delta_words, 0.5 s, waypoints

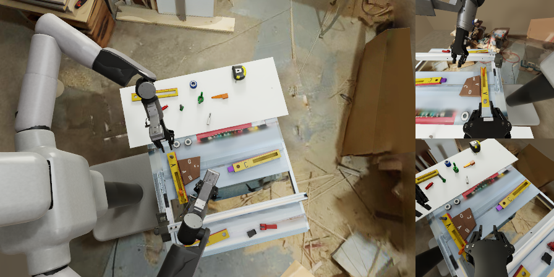R 5 1029 23, 22 82 53, 91 2 -42, 32. L -163 1029 160, 19 71 -68, -96 -1 -27, 24. Camera 1135, 0 98 19, 100 0 0

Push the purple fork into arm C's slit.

R right 62 down 31 away 51 tipnear 4 cw 34 tipleft 2 open 1 L tipaway 0 open 1
